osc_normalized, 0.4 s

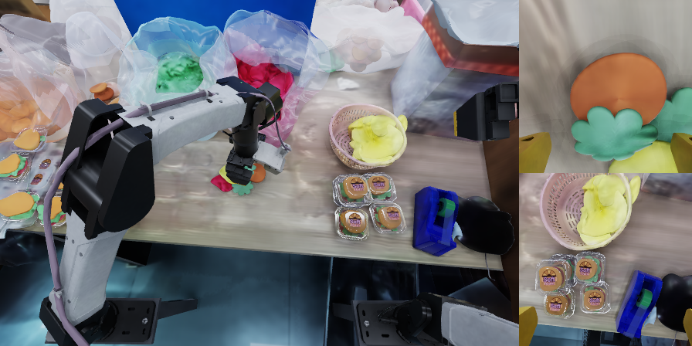R 274 -351 310, 44 0 -90, 3 -100 1, 94. L 360 29 27, 0 0 -100, -96 27 0, 78. Camera 53 -3 569, 46 0 -89, 1 -100 1

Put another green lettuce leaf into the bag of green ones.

[0.000, 0.000, 0.000, 0.000, 0.000, 0.000, -1.00, 0.000, -0.003, -0.003, 0.004, -0.006, -0.003, -0.56]
